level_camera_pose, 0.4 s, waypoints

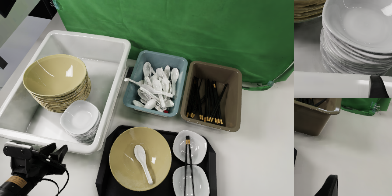R 307 604 -37, 32 25 92, 92 -31 -24, 100. L -275 571 139, 23 59 77, 97 -13 -20, 35. Camera 774, -1 88 48, 100 1 0
R577651241532525592592469476100 L431643285523559577597487480035

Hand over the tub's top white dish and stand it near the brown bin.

L426645296531583546584454527017
